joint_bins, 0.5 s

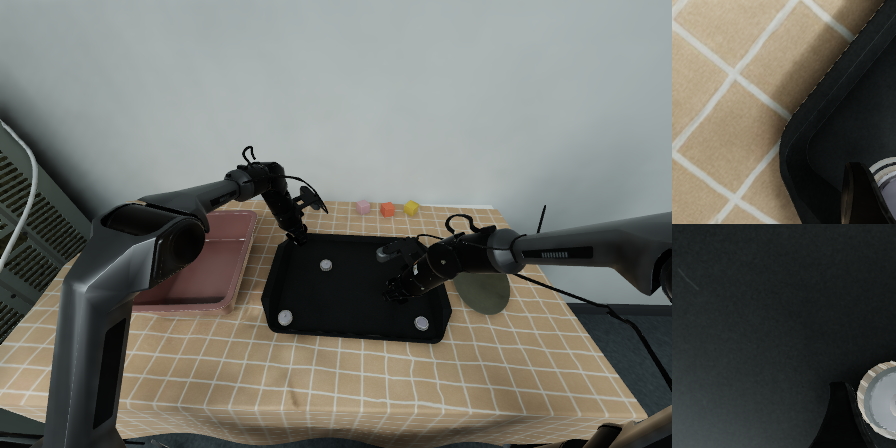R joints 26 102 -47 0 22 0, 310 -144 24, 28 14 -95, 46 -89 0, 41. L joints -16 132 -109 -10 61 42, 470 108 43, 13 -20 -97, -84 -54 0, 28. Camera -2 13 534, 73 -1 -68, -1 -100 0

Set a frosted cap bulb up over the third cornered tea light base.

128 130 130 130 123 126 106 128 128 128 128 128 128 44
